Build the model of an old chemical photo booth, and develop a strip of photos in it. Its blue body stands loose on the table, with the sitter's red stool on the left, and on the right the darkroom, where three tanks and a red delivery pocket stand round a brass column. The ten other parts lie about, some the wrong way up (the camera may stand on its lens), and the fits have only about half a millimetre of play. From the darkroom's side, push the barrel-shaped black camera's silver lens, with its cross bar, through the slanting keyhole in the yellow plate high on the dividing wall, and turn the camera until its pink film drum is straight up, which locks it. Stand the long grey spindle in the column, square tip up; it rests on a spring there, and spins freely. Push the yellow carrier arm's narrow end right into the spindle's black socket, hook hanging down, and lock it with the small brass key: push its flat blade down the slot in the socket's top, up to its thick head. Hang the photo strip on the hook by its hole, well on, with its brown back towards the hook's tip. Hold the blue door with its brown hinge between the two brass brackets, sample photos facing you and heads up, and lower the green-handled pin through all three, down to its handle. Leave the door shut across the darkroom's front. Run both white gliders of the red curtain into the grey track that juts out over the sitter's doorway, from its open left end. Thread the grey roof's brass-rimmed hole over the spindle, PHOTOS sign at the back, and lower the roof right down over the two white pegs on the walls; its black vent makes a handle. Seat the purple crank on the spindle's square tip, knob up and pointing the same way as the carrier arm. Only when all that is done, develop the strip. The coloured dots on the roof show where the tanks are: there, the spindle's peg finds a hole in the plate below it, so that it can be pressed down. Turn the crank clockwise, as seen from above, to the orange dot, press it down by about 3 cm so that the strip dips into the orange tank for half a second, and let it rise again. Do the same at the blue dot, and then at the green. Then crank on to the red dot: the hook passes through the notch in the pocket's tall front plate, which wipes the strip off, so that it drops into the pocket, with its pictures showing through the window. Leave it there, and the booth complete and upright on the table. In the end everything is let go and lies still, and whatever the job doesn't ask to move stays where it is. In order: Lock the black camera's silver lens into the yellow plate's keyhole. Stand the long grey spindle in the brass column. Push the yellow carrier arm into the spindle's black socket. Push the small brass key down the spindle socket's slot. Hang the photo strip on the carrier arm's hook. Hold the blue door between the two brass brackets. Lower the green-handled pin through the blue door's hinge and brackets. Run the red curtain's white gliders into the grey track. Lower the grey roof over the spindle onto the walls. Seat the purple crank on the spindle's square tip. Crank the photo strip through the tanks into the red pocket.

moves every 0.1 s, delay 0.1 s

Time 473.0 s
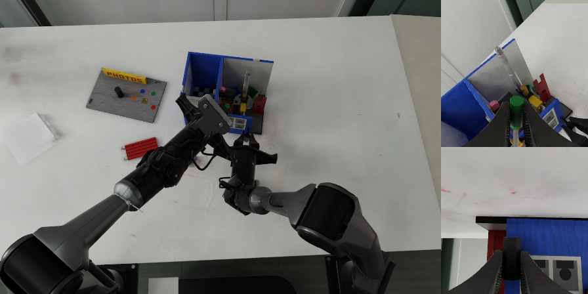C570 R521727344512551585401499515016 L505680342550540576568536436010

L492496518498484477491
L490500516498485480491
L490503513498486482491
L491502510499489486491
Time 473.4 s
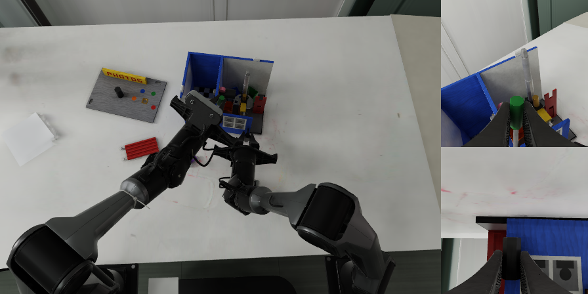C570 R521727344512551585401499515016 L502682347545532584583519448010

L493500508499491488491
L494496506500493490491
L494494505500493491491
L493494505501494492491
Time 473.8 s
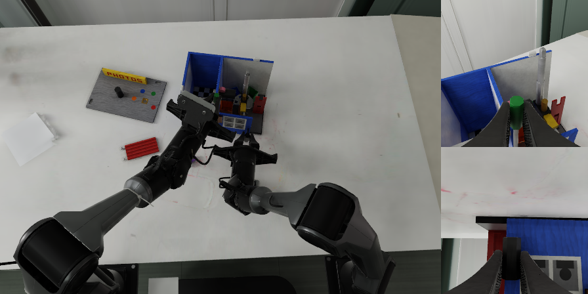C570 R521727344512551585401499515016 L500683349540529587589509456010

L493494505501494493491
L495496505502495493491
L496497504502495494491
L498500502502497495491
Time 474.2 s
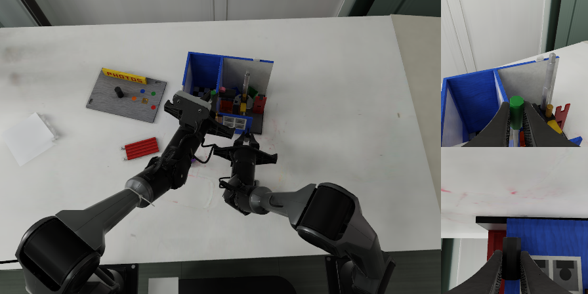C570 R521727344512551585401499515016 L498683350537526589592504460010

L499503500501498497491
L501504499
L502504499
L502504499500500499491
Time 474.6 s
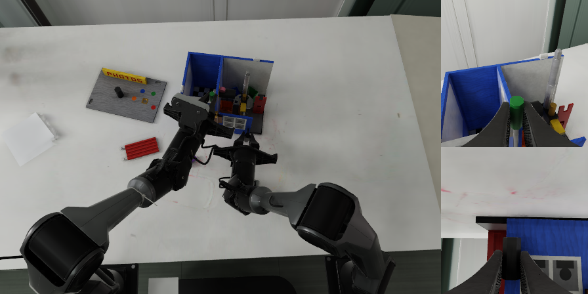C570 R521727344512551585401499515016 L498685350536526590593502462010

L502502499
L502499499
L501497499
L501496499
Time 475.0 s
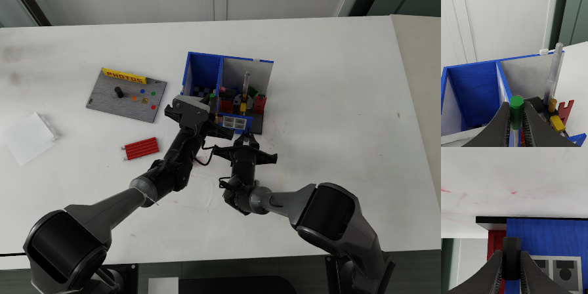C570 R521727344512551585401499515016 L498687350536527590593501463010

L501496499
L501496500
L501496500
L501497500
L500498500
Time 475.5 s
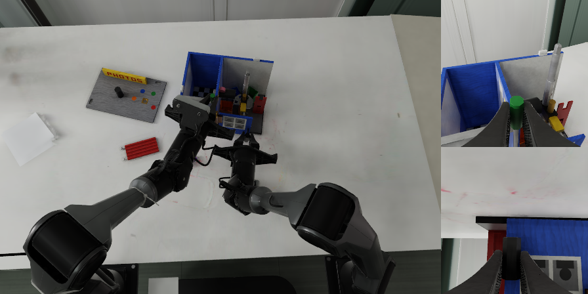C570 R521727344512551585401499515016 L498687350536526590593501462010

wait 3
L501500500
L502501500
L503503499
L503505498
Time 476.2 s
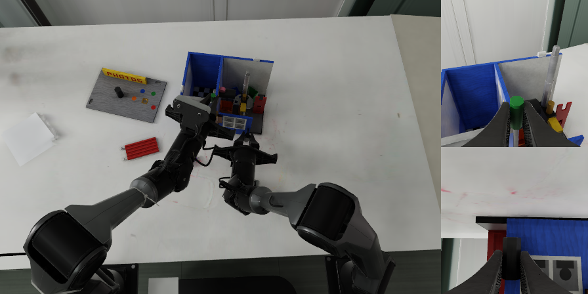C570 R521727344512551585401499515016 L499686350536525590593501462010

L502505499
L500506500
L499505500
L499505500
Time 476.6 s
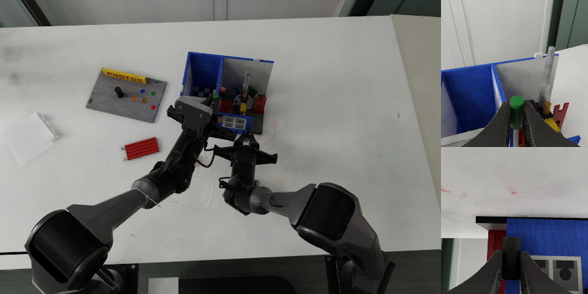C570 R521727344512551585401499515016 L499686350537524590592502462010

L499505501
L499505501
L499504500
L499502500
hold
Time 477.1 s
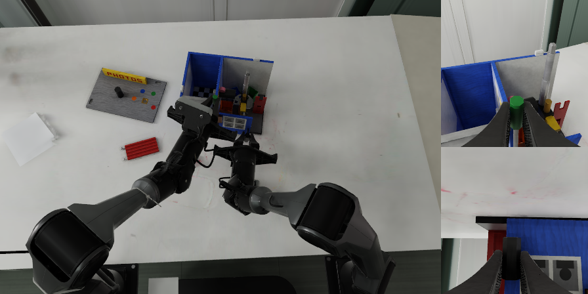C570 R521727344512551585401499515016 L499687350537525590592502462010

hold
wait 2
L500502500
L500503500
L500504500
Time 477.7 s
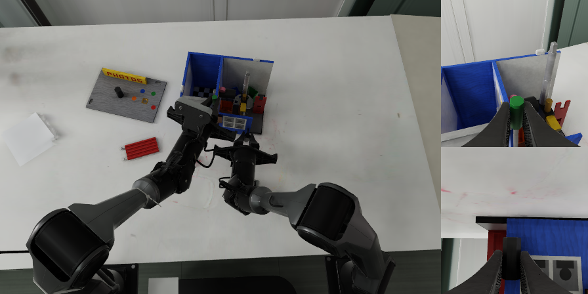C570 R521727344512551585401499515016 L499688350536525590593501462010

L501505500
L501506500
L501507500
L501508500
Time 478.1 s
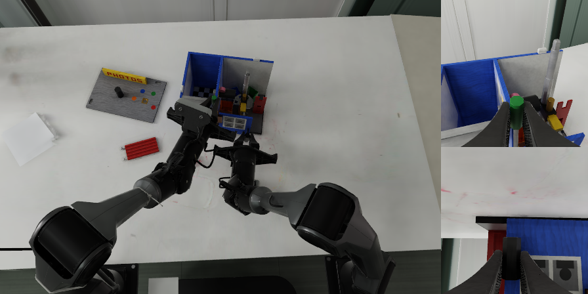C570 R521727344512551585401499515016 L499689350535524590593501463010

L501510500
L501510500
L501510500
L500507499
